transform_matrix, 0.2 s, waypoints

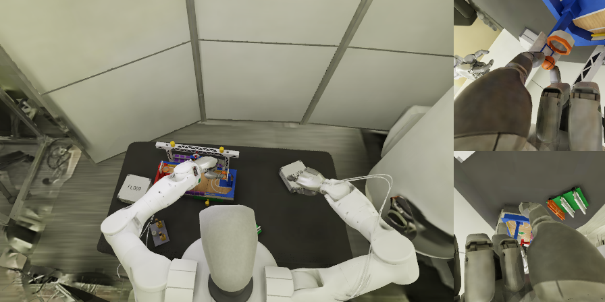R 465 -274 219, 32 26 -91, -70 -58 -41, 34, tips -51 -69 198, -47 -110 198, -28 -73 99, -8 -77 94, 10 -84 84. L 521 51 177, -1 -64 -77, 100 -2 1, 16, tips -47 80 191, -46 105 190, -28 77 99, -7 79 94, 11 85 83. Camera -85 15 1320, 54 2 -84, 7 -100 2
right matrix: 0.636 -0.701 0.322 0.465 -0.772 -0.582 0.256 -0.274 0.008 -0.411 -0.912 0.219; gripper: 0.034; thumb: -0.051 -0.069 0.198; index: -0.047 -0.110 0.198; middle: -0.028 -0.073 0.099; ring: -0.008 -0.077 0.094; little: 0.010 -0.084 0.084
left matrix: 0.019 1.000 -0.008 0.521 0.771 -0.020 -0.637 0.051 -0.637 0.006 -0.771 0.177; gripper: 0.016; thumb: -0.047 0.080 0.191; index: -0.046 0.105 0.190; middle: -0.028 0.077 0.099; ring: -0.007 0.079 0.094; little: 0.011 0.085 0.083

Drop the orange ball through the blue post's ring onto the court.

right matrix: 0.636 -0.701 0.323 0.465 -0.772 -0.582 0.256 -0.274 0.009 -0.412 -0.911 0.219; gripper: 0.036
left matrix: 0.021 1.000 -0.007 0.522 0.769 -0.020 -0.638 0.051 -0.638 0.008 -0.770 0.175; gripper: 0.000
